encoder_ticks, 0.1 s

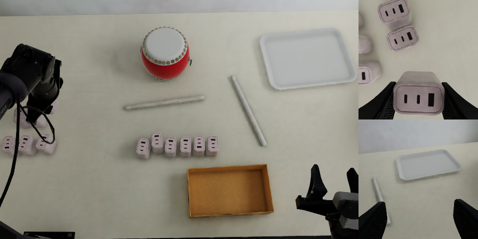R joints -9 4 -3 1 22 2, 178 -310 213, 95 -4 -31, -5 -100 -2, 66. L joints -6 102 -70 19 59 -91, 353 344 121, 8 28 -96, 98 -19 2, 43. Camera 17 -13 858, 38 3 -93, 5 -100 -1
1945,2099,2009,2064,2300,2071,66,1982,3213,1252,2263,2718,1008,43

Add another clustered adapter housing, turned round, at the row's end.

1979,2253,1895,2003,2372,2016,25,1870,3162,1308,2258,2692,1139,33
